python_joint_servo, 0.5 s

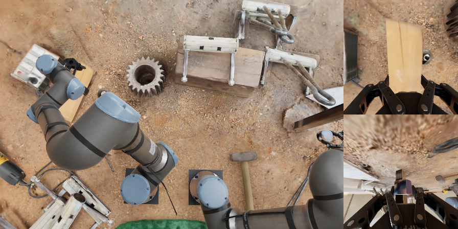R joints -162 -135 -75 -97 135 43, 241 -707 109, 53 62 -57, -76 65 0, 56. L joints -40 -110 -110 -51 91 69, 450 485 92, -1 0 -100, -33 -94 1, 85. Camera 80 -1 1235, 22 1 -98, 2 -100 -1
right.servo_j([-2.827, -2.353, -1.312, -1.691, 2.349, 0.755])
right.gripper.move(0.056)
left.servo_j([-0.699, -1.928, -1.912, -0.883, 1.581, 1.206])
left.gripper.move(0.085)

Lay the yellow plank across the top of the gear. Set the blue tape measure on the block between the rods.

right.servo_j([-2.783, -1.882, -1.902, -1.432, 2.428, 0.941])
right.gripper.move(0.032)
left.servo_j([-0.819, -1.795, -1.908, -1.016, 1.580, 1.085])
left.gripper.move(0.065)
